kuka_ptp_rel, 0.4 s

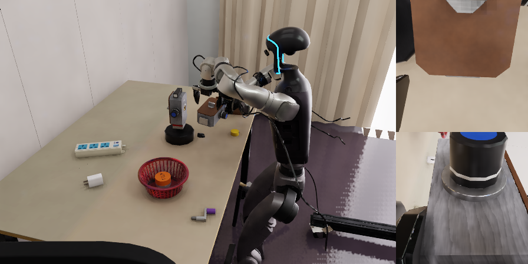R joints -54 -73 76 -6 -36 -23 -32, 275 -39 137, 36 93 -8, -6 11 99, 54. L joints -121 45 -83 3 -41 58 -71, 297 41 195, 8 -19 -98, -99 6 -10, 81. Camera -97 1120 756, 32 -80 -51, -93 -37 0

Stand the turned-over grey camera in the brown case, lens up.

R: PTP_REL {A1 2.38, A2 -6.54, A3 -0.12, A4 3.83, A5 6.00, A6 -7.24, A7 -6.25}
R: GRIP(13.5)
L: PTP_REL {A1 2.30, A2 3.15, A3 4.87, A4 -0.94, A5 -1.58, A6 -5.43, A7 1.43}
L: GRIP(81.8)
